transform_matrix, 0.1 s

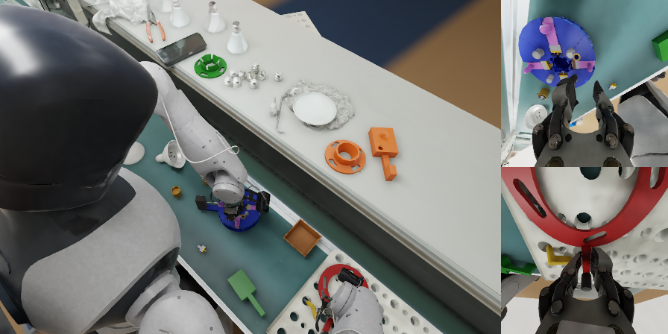R 288 -470 65, 1 0 -100, 15 -99 0, 16. L 309 -30 116, 1 0 -100, -81 -59 0, 27. Camera 64 -334 1065, 38 35 -85, 68 -74 0
right matrix: 0.988 0.153 0.008 0.288 0.153 -0.988 -0.004 -0.470 0.007 0.005 -1.000 0.065; gripper: 0.016
left matrix: 0.586 -0.811 0.006 0.309 -0.811 -0.586 -0.001 -0.030 0.005 -0.004 -1.000 0.116; gripper: 0.027

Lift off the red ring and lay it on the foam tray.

right matrix: 0.988 0.155 0.001 0.286 0.155 -0.988 -0.005 -0.471 0.001 0.006 -1.000 0.061; gripper: 0.000
left matrix: 0.590 -0.808 0.003 0.309 -0.808 -0.590 -0.001 -0.044 0.003 -0.002 -1.000 0.110; gripper: 0.026
